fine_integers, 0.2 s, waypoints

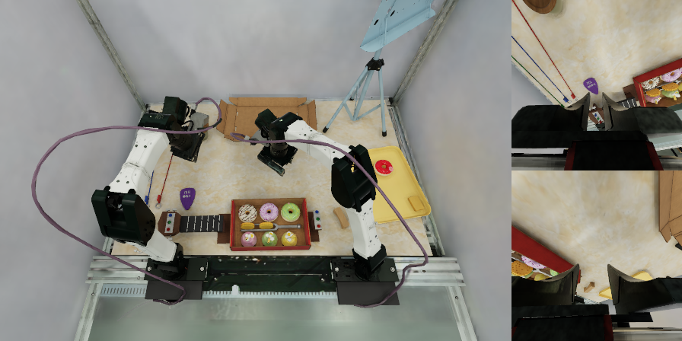R 344 -60 100, 15 6 -99, 81 -58 9, 57. L 330 255 189, 34 -15 -93, -42 -91 0, 24. Camera -162 0 960, 50 4 -87, 1 -100 -4
34449,-5988,9963,27658,14243,2569,5692,32954,25524,18858,29411,-6407,5629,2422

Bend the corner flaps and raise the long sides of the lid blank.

40210,-5795,10795,25163,17036,6141,5182,32959,25551,18856,29409,-6416,5626,2386
